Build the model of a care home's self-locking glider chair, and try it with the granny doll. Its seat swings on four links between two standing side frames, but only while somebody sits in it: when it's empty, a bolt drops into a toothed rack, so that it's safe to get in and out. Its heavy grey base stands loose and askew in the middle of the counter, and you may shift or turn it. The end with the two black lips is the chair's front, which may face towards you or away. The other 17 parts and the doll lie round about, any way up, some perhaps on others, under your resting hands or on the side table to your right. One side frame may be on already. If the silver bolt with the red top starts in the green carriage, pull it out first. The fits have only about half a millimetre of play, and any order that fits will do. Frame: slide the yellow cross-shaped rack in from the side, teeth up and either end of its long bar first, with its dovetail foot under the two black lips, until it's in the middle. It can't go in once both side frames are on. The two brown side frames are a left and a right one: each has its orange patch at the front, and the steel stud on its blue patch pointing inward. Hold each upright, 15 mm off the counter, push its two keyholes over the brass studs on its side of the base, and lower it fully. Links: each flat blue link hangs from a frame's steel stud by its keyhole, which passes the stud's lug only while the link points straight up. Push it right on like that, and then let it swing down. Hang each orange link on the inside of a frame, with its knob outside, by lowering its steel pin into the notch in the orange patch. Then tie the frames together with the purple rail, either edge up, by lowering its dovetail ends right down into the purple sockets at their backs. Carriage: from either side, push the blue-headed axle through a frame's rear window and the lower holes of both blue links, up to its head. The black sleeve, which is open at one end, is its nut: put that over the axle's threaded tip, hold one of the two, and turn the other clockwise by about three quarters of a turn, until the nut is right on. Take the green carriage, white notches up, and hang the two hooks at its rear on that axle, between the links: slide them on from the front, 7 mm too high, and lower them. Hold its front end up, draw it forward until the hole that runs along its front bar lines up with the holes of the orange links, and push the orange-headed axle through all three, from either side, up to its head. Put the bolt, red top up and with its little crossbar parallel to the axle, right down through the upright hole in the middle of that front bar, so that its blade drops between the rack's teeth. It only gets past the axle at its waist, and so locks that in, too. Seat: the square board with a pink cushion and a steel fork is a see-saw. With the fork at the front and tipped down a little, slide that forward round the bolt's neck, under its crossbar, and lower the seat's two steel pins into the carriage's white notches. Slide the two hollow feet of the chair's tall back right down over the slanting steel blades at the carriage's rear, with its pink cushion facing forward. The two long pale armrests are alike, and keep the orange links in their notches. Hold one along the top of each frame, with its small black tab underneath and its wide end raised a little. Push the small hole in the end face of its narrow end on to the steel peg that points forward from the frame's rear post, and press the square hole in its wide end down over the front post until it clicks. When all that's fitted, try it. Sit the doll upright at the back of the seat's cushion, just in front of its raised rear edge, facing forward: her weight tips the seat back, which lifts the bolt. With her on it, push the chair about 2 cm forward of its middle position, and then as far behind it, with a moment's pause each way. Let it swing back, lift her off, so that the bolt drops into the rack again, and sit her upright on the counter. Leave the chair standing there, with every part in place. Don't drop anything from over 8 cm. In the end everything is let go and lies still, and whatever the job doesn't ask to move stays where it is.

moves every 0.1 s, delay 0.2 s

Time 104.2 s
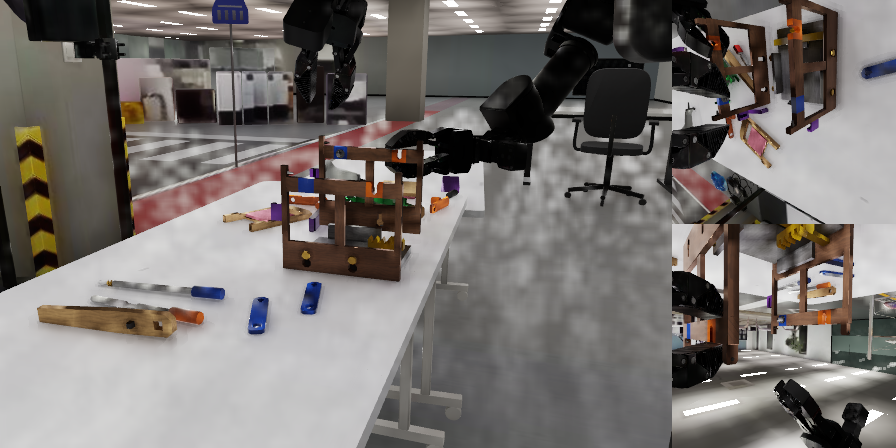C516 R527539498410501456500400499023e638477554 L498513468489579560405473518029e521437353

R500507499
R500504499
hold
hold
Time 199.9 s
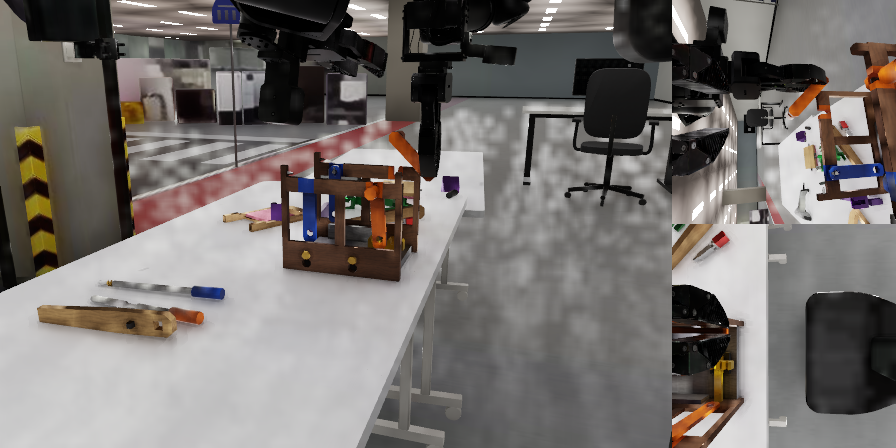C516 R543545484501600500468501405006e587466554 L516501469551529581416498554037e517433361

R501513501
R500507501
R500505500
R500507500
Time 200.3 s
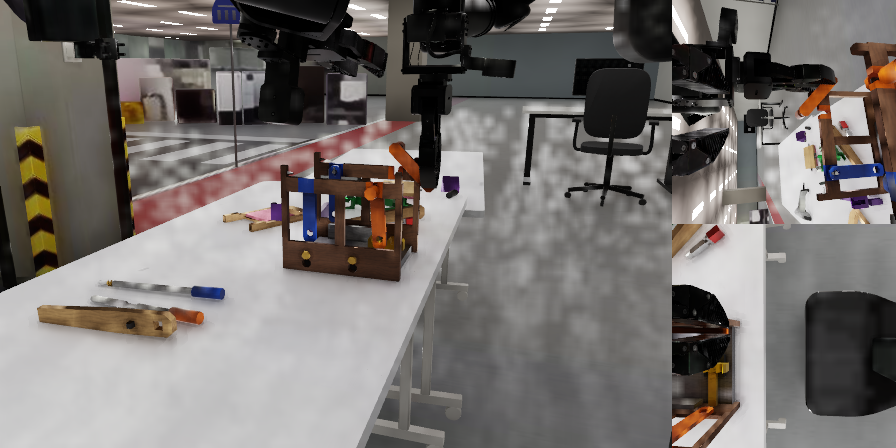C516 R543550484501600500468501405006e588467554 L516501469551529581416498554037e517433361

R500508501
R500508501
R500508500
R501506500
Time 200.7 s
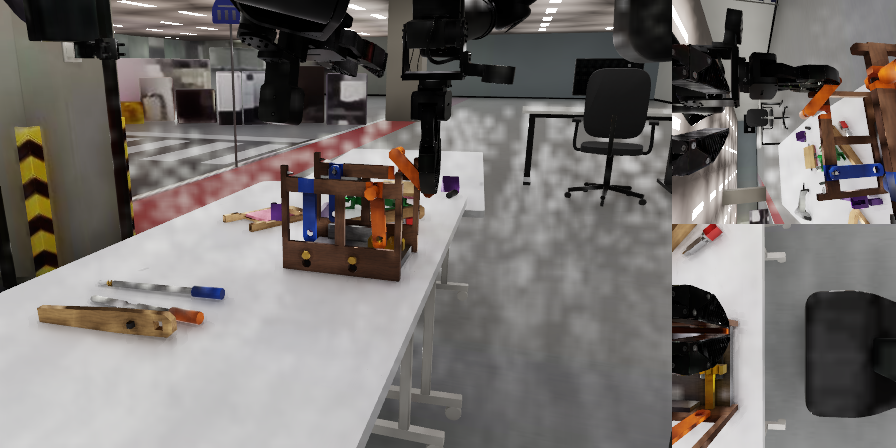C516 R543552484501600500468501405006e588468553 L516501469551529581416498554037e517433361

R500503500
hold
hold
hold
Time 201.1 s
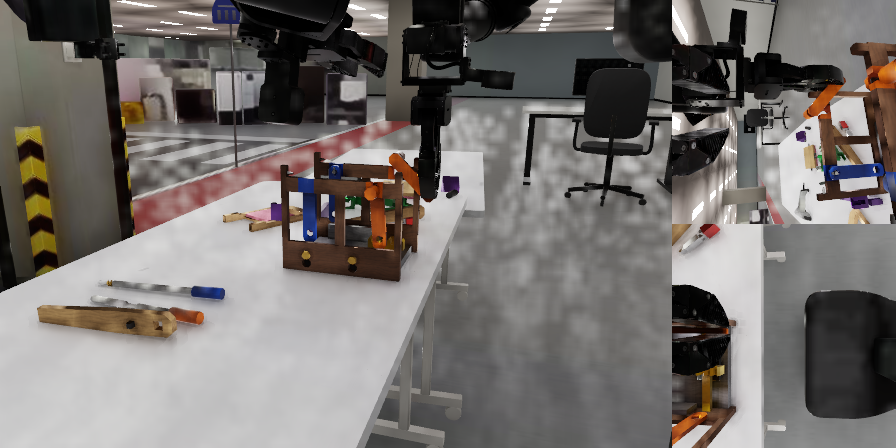C516 R543554484501600500468501405006e588469553 L516501469551529581416498554037e517433361

R500501503501499501495
R500502505
R501503503
R500503502
R500505501
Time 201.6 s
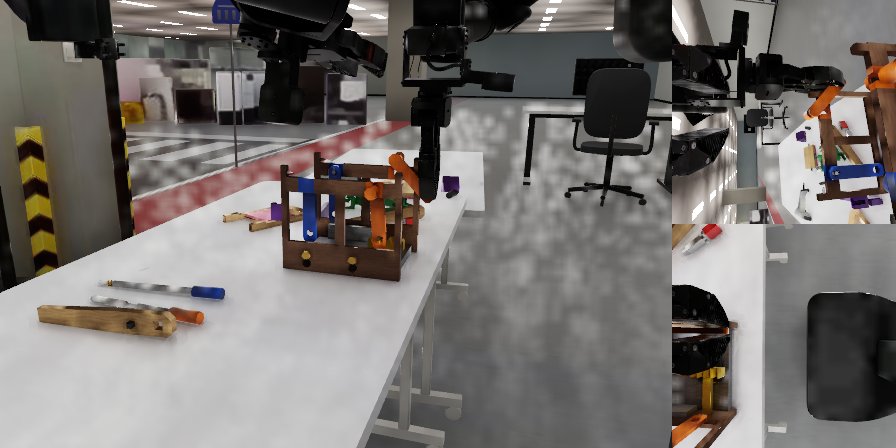C516 R543554485500600501469501405006e588469553 L516501469551529581416498554037e517433361

R500507501
R501506500
R501506500
R500507500
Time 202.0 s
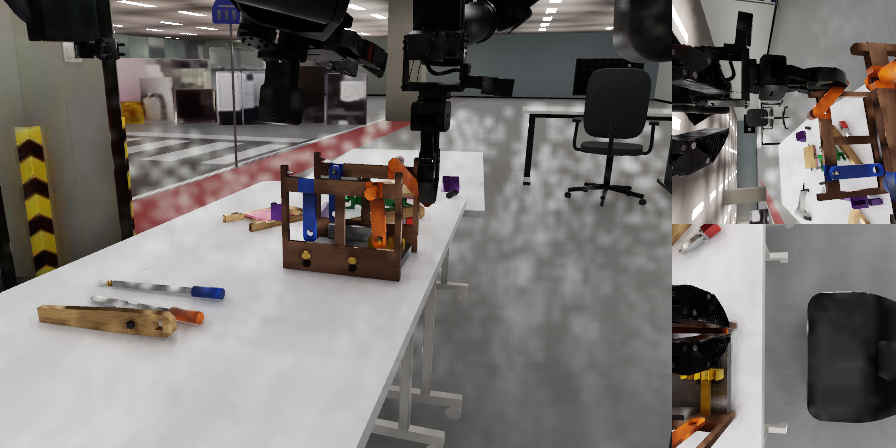C516 R543556485500600501469501405006e588469553 L516501469551529581416498554037e517433361

R500508501
R500508501
R500508500
R500505500
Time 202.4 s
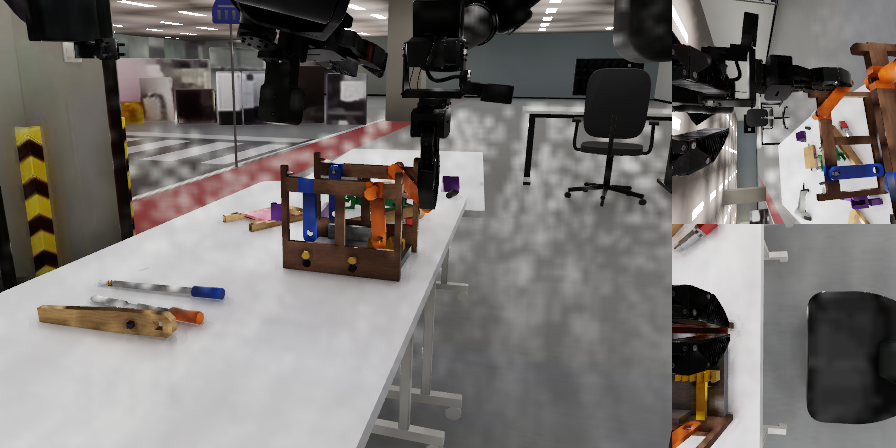C516 R543559485500600501469501405006e588470552 L516501469551529581416498554037e517433361

R500502501
R500501501
hold
hold
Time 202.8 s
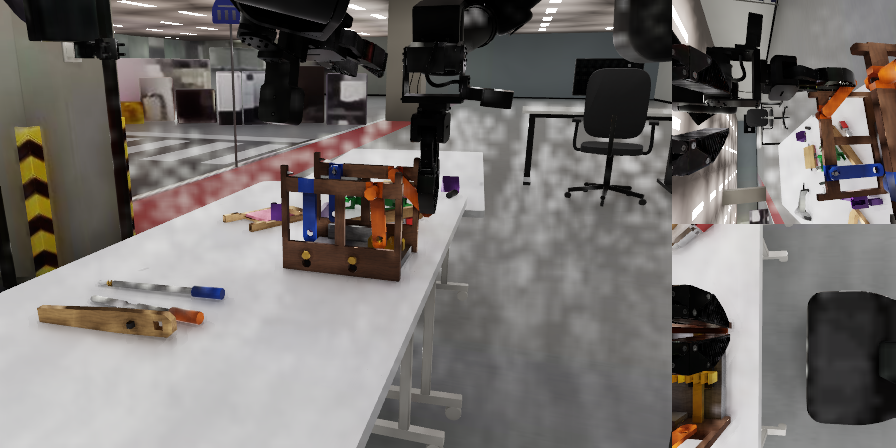C516 R543561485500600501469501405006e588471552 L516501469551529581416498554037e517433361

R500501500500499500521
R500500500500499500521
R500500500500500500518
R500500500500500500507
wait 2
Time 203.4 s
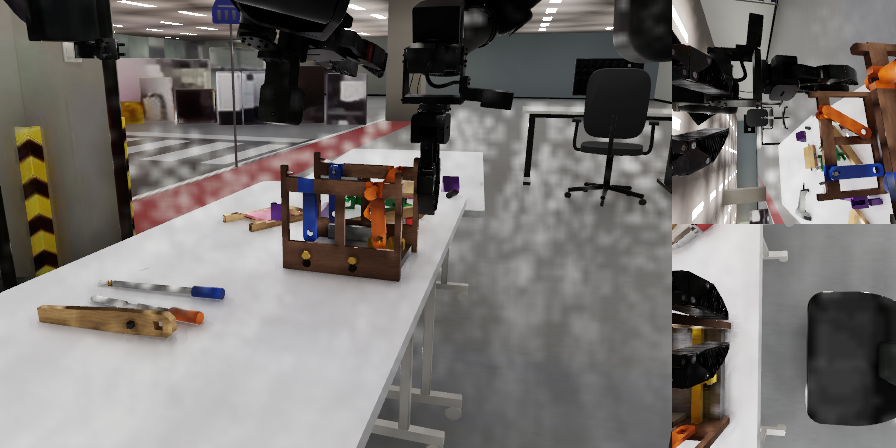C516 R544561485500600501470501405025e588471552 L516501469551529581416498554037e517433361

hold
hold
R500487500
R500475500
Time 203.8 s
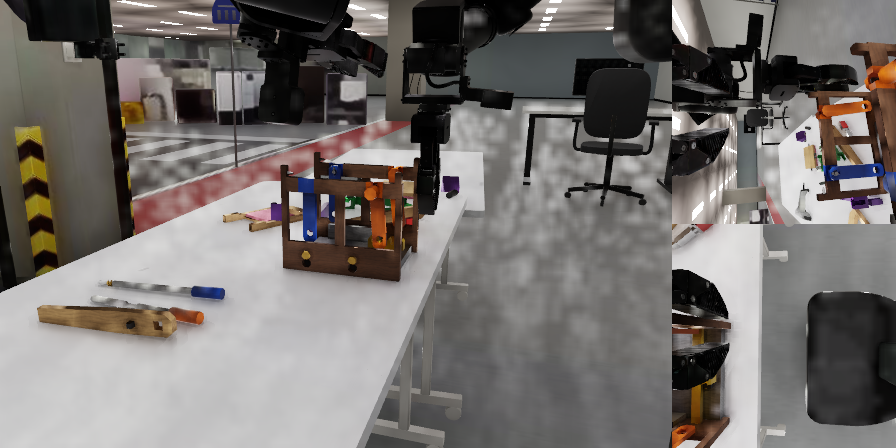C516 R544561485500600501470501405026e588470552 L516501469551529581416498554037e517433361

R501466507500502502500
R506463516500504503500
R512475524500506503500
R514486528500507503500
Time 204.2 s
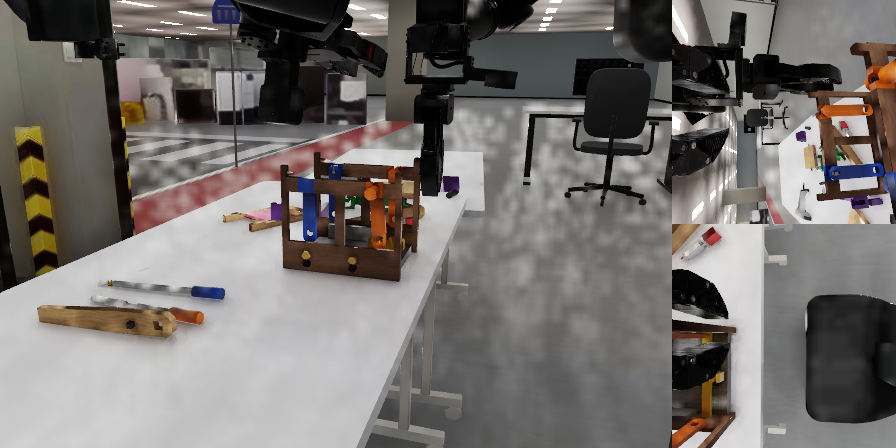C516 R545551487500600501468501405026e591467555 L516501469551529581416498554037e517433361

R517492530500507503500
R511495519500504502500e527493510
R510497520500506501513e526493508
R512498527499509501513
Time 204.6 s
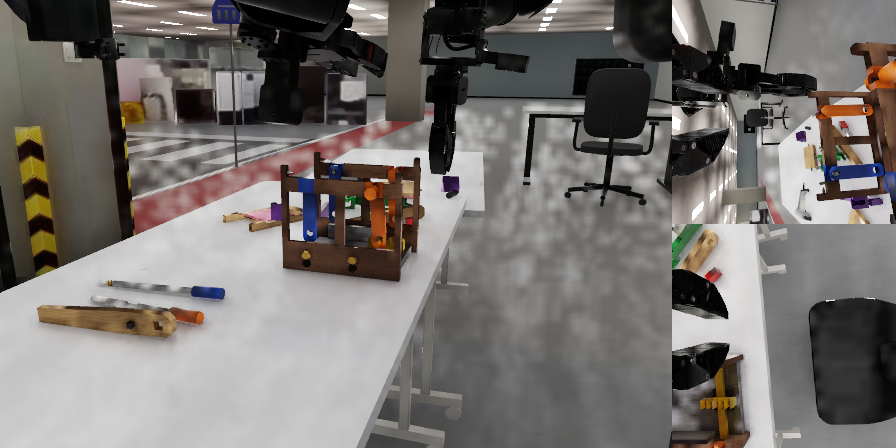C516 R551546499496600502459500409026e604460563 L516501469551529581416498554037e517433361

R515499534500511502510
R510499521500507501500
R507500521500508500500
R505501529500512500500
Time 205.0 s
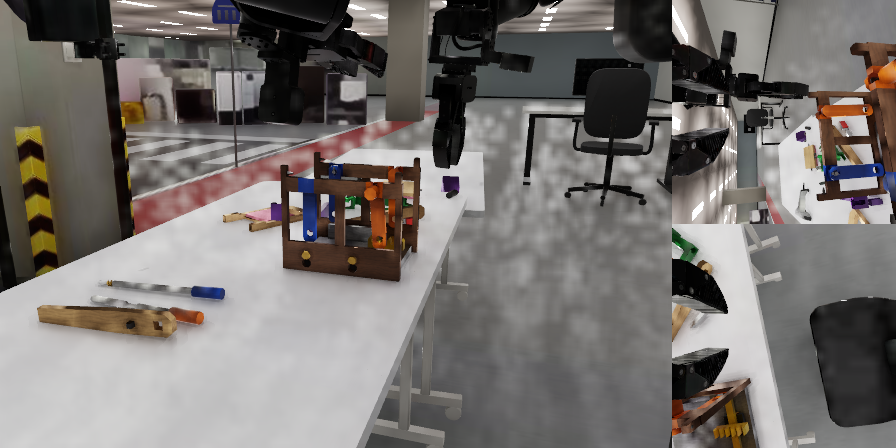C516 R556545509495600502449499414038e615454567 L516501469551529581416498554037e517433361

R506502531500512500500
R500503531500514500500
R495504534500518499500
R495503523500511499500
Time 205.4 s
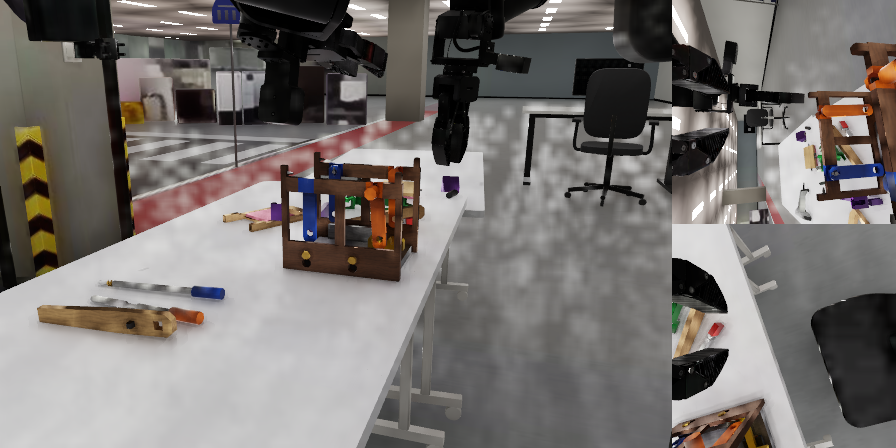C516 R558546520495600502436498423038e622449568 L516501469551529581416498554037e517433361

R489504520500511500500
R482505523499516499500
R473506525499519499500
R468506521499518499500
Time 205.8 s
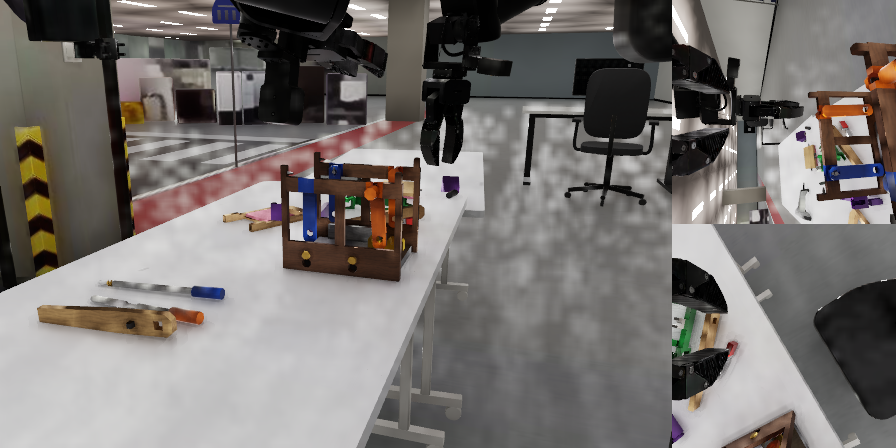C516 R555548529497600502422499438038e623448568 L516501469551529581416498554037e517433361

R478503512500511500500
R477503509500510500500e488515496
R470505509499514499500e481520494
R472505508499513499500
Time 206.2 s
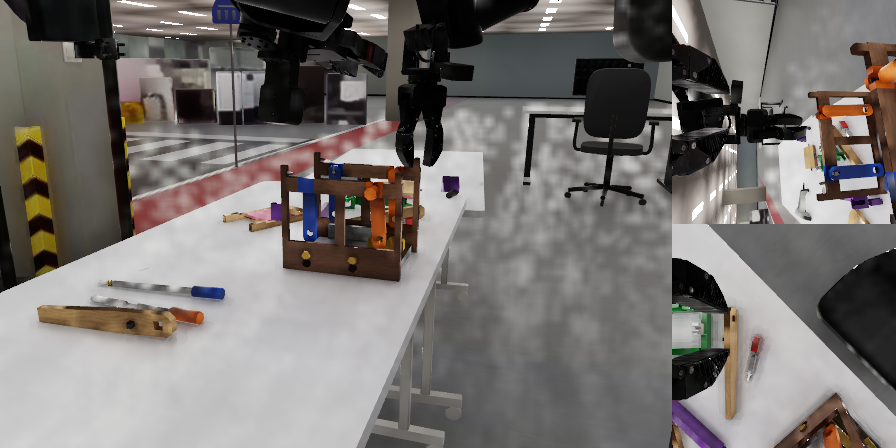C516 R545550536499600501410500456038e618452568 L516501469551529581416498554037e517433361

R472506506499511499500
R467507505499512500500
R466505505500513500500
R467506504500512500500
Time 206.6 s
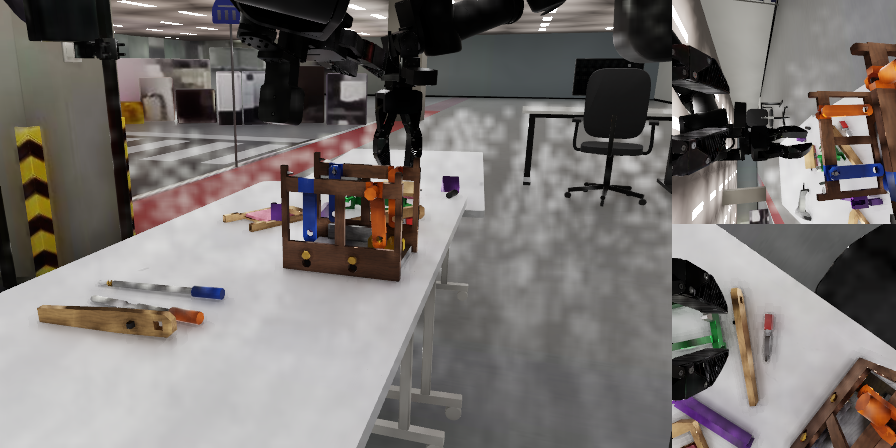C516 R533553539501600500404501472038e609459565 L516501469551529581416498554037e517433361

R464507503499512500500
R464508503499513500500
R477504503500508500500
R478506501500507500500
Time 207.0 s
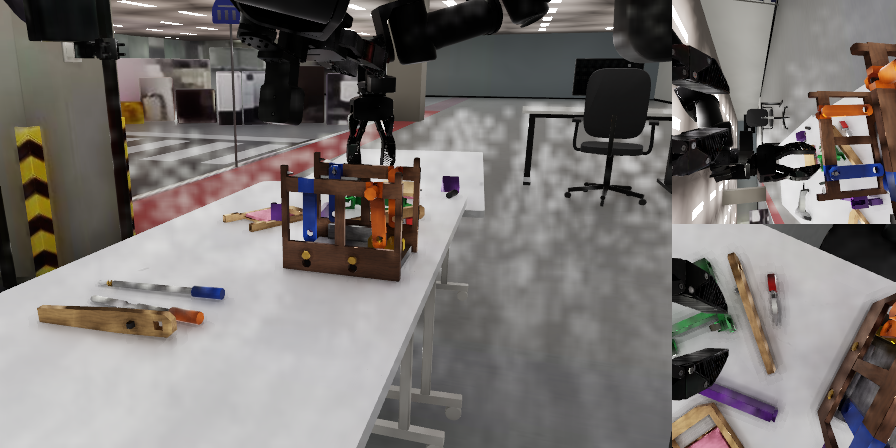C516 R520557540501600499401501490038e599465560 L516501469551529581416498554037e517433361

R471510502500510501500
R467511499500511501500e474516478
R477507501501508501500e482512483
R483507500500507500500
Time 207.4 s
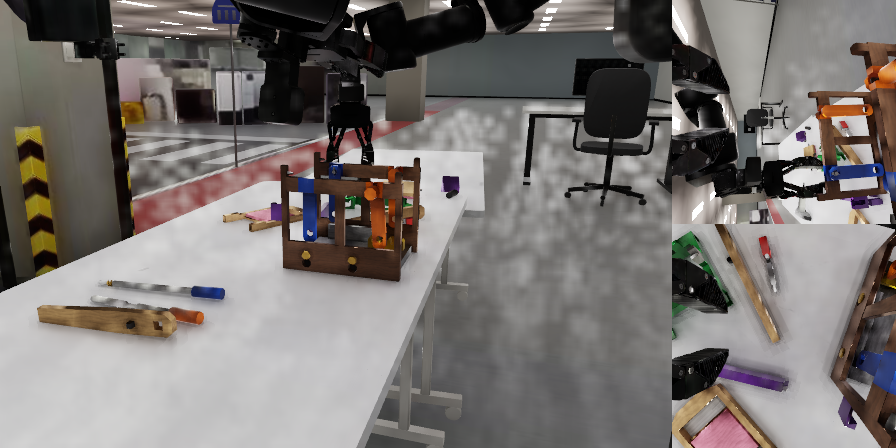C516 R509560540501600499400501502038e590469554 L516501469551529581416498554037e517433361

R484508501500506500500
R483506500500505501500
R486504501500505501500
R489503501500504501500
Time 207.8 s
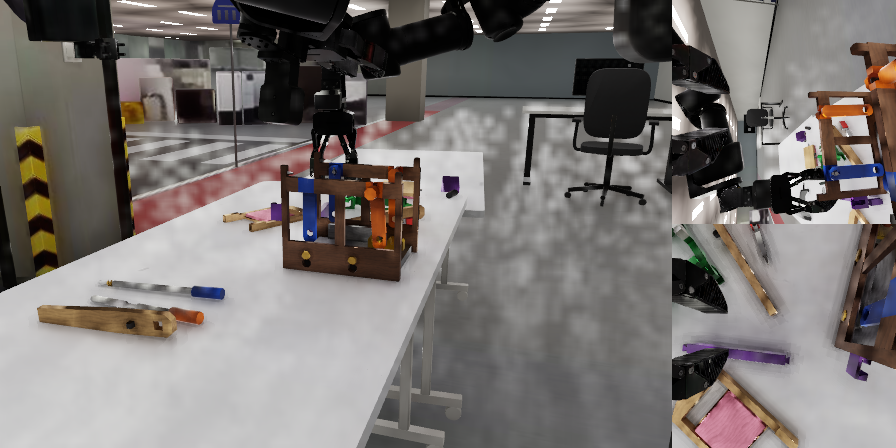C516 R502564540500600499401500511038e583473547 L516501469551529581416498554037e517433361

R490502501500503500500
R491501501500503500500
R492501500500503501500
R493502499
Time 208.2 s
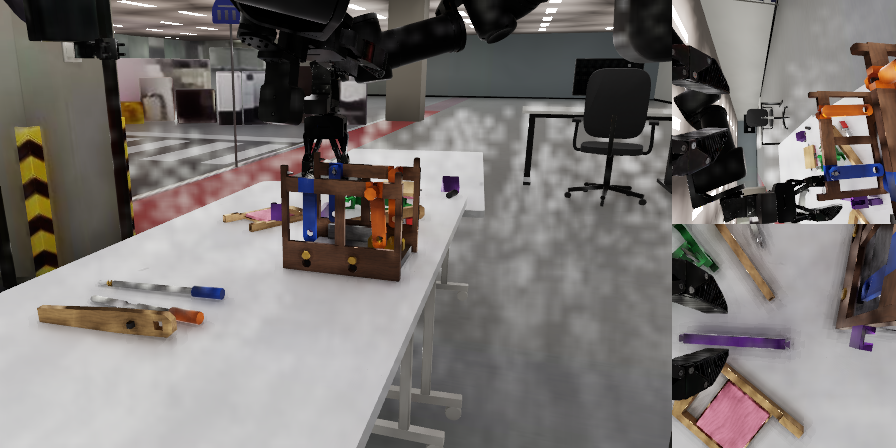C516 R497566540500600500401500516038e579473544 L516501469551529581416498554037e517433361

R492502499500503500500
R494501500
R497499500
hold
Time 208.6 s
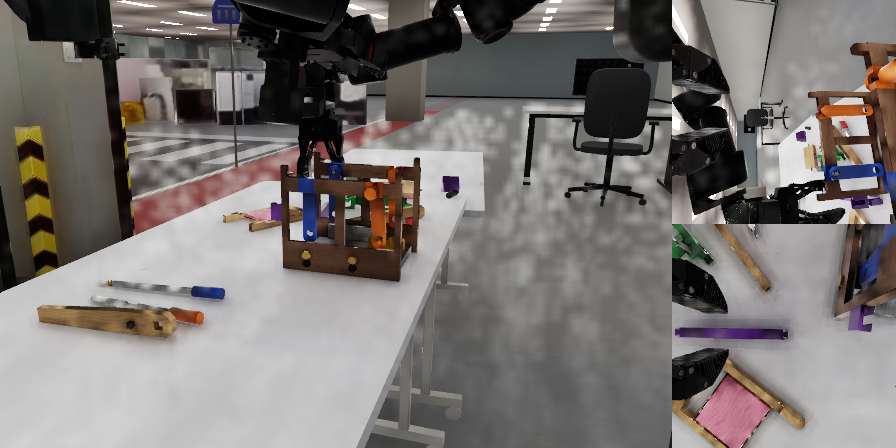C516 R495567540500600500402500519038e576474541 L516501469551529581416498554037e517433361

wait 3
R499514501
R499528501
R502529499
R504524499
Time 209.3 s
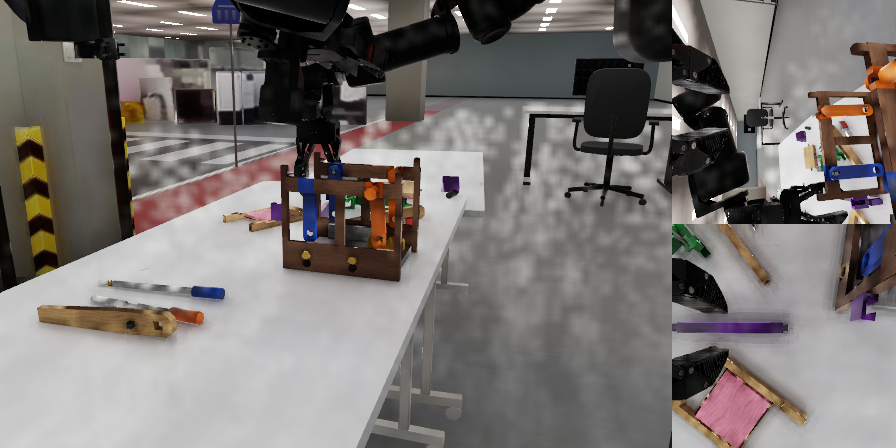C516 R493570540498600500402498520038e575474539 L516501469551529581416498554037e517433361

R502519500
R502517500
R503511500501500499462
R503504499501500499462
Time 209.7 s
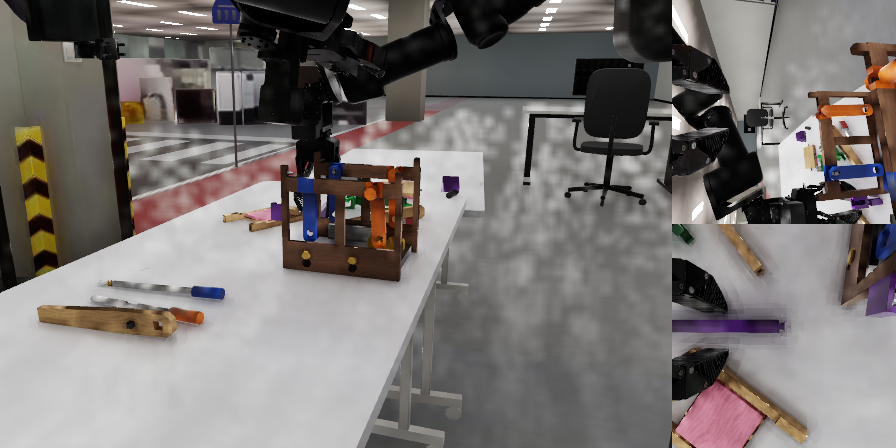C516 R493578540499600500402499520038e572477534 L516501469551529581416498554037e517433361

R502502499500499500472
R502502499500499500488
R502502500500500500487
R501502499500500500487
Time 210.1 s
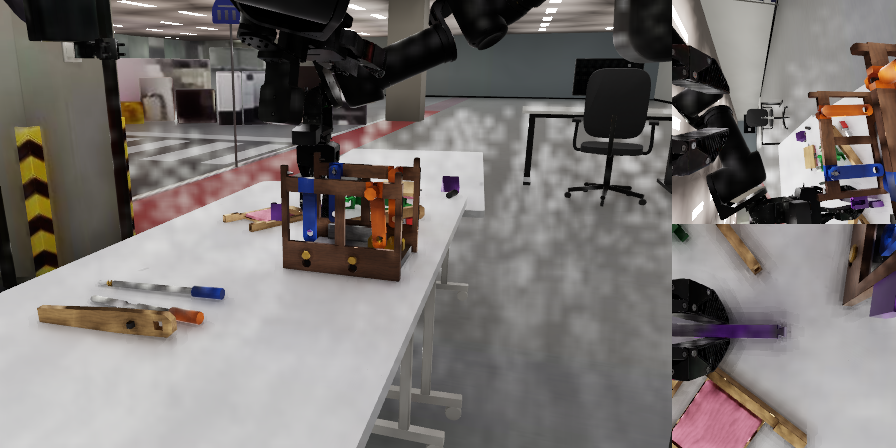C516 R494580540499600501402499520014e571477532 L516501469551529581416498554037e517433361

R501495499
R501488500
R500474500
R498464500
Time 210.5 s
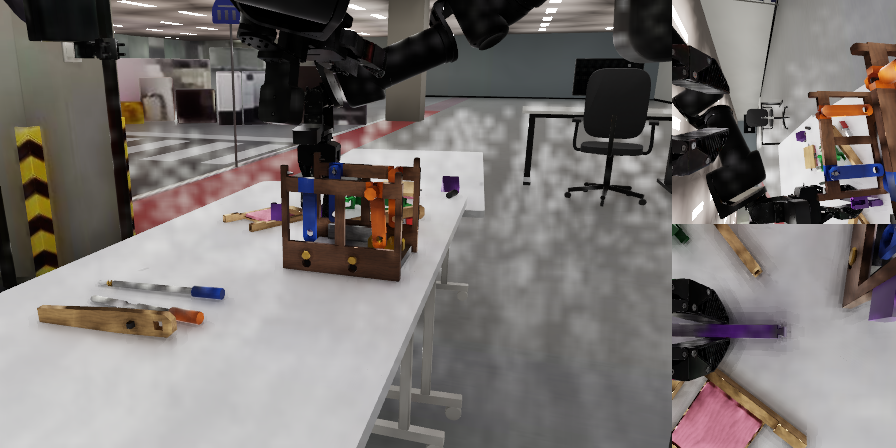C516 R494579540499600501402499520014e572477534 L516501469551529581416498554037e517433361

R496475499
R495489499
R498497500
R499498501
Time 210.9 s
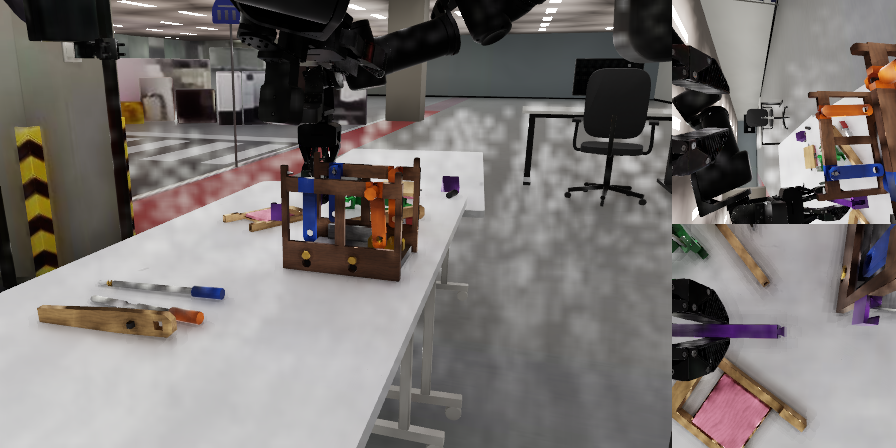C516 R494570540499600501402499520014e575475539 L516501469551529581416498554037e517433360

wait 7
R495487494498500502490 L496500494504497500500
R489475488496501504490 L492499487508494500500
R486470484495502506490 L492502484508492499500
R487471482495502506490 L491502485508492499500
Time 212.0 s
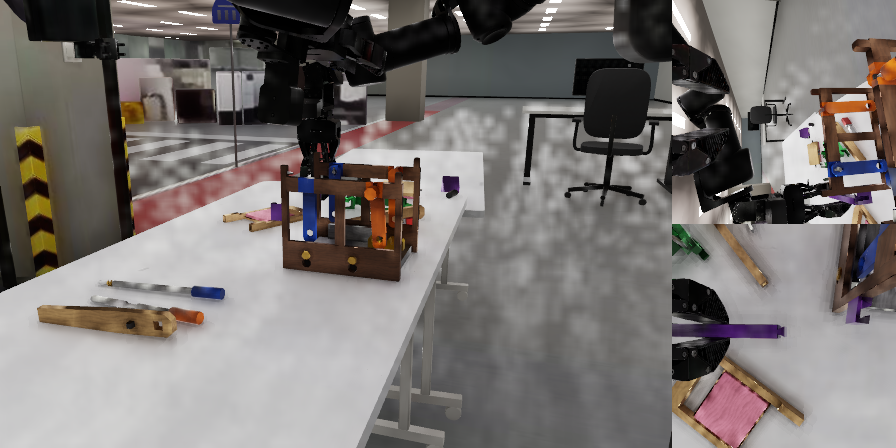C516 R493566539498600499402498520014e576474541 L515500468549526583414496551037e518434358

R488472480495501505490 L492501484509492500500
R489473480495501505490 L491502484508492500500
R489474478496501505490 L495502491504496499500
R490475476497502504490 L499501498
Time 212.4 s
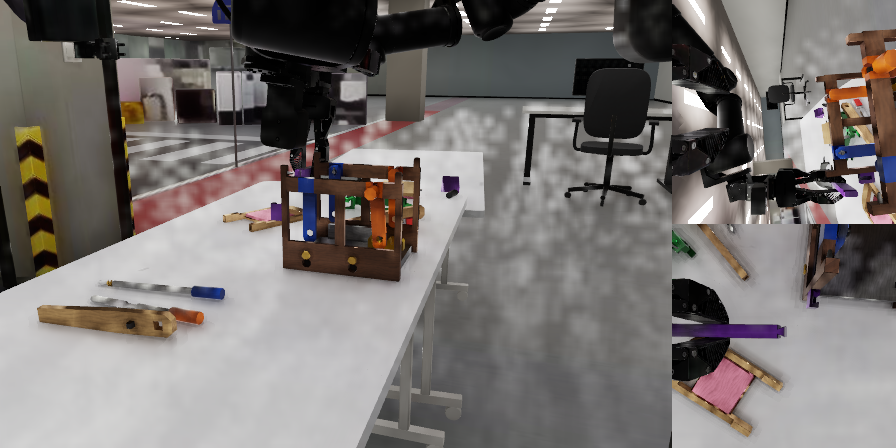C516 R488554532490599493403492523014e577472544 L511500461538515591409490540037e521440352

R490476474497501503490
R491478471497501502490
R492480469
R493482468499501501490
